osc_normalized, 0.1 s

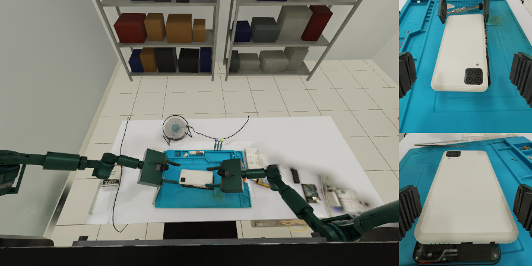R 332 -46 47, 8 92 -39, 99 -11 -7, 78. L 338 110 89, -4 -84 -53, -100 5 0, 79. Base. Camera 61 -1 847, 56 0 -83, -1 -100 -1

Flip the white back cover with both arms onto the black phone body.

[-0.003, -0.006, -0.005, 0.000, 0.000, 0.000, -0.79, 0.000, 0.000, 0.000, 0.000, 0.000, 0.000, -1.00, 0.000, 0.000, 0.000]
